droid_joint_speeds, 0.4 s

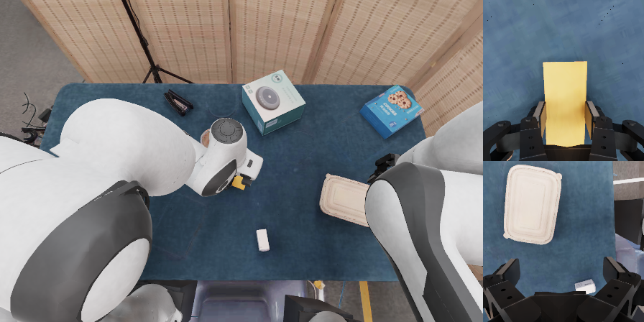R joints -1 -41 1 -154 1 111 44, 320 -246 303, -4 1 -100, -100 -2 4, 85. L joints -12 19 -8 -145 10 163 31, 420 83 19, 0 0 -100, -97 25 0, 39. Camera 163 17 844, 36 5 -93, 14 -99 0

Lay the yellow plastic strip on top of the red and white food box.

[0.00, 0.00, 0.00, 0.00, 0.00, 0.00, 0.00, 0.00, 0.21, -0.53, -0.10, -0.29, -0.26, -0.23, 0.34, 1.00]
